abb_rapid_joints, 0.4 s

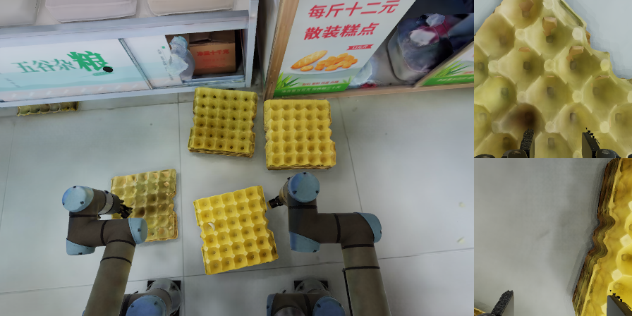R joints 90 -103 116 -104 -91 -24, 386 -171 228, 0 -1 -100, -42 91 -1, 80. L joints 94 -98 129 -121 -92 44, 365 454 120, 0 -3 -100, 64 77 -2, 44. Camera 294 -2 1177, 25 0 -97, 0 -100 0
T_ROB_R: MoveAbsJ [90.4,-102.8,115.9,-103.7,-90.8,-23.6], vmax, fine, tool0;
T_ROB_R: g_MoveTo 80.0;
T_ROB_L: MoveAbsJ [93.7,-98.3,129.2,-121.3,-92.2,44.2], vmax, fine, tool0;
T_ROB_L: g_MoveTo 43.9;

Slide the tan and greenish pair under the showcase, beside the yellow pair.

T_ROB_R: MoveAbsJ [74.8,-106.2,117.9,-102.5,-90.5,-34.8], vmax, fine, tool0;
T_ROB_R: g_MoveTo 86.3;
T_ROB_L: MoveAbsJ [91.1,-98.4,130.0,-121.6,-90.5,41.1], vmax, fine, tool0;
T_ROB_L: g_MoveTo 42.4;
